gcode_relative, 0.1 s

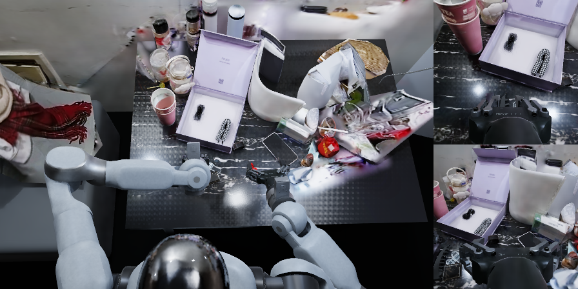R 426 -217 175, 82 12 -56, 14 -99 -2, 102. L 469 18 77, 52 2 -86, 4 -100 1, 33. Camera 3 -36 1371, 37 -2 -93, 0 -100 2

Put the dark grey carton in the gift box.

T2 G91 G1 X-5.7 Y4.9 Z-2.4 A0.1 B0.0 C1.0 S32.6
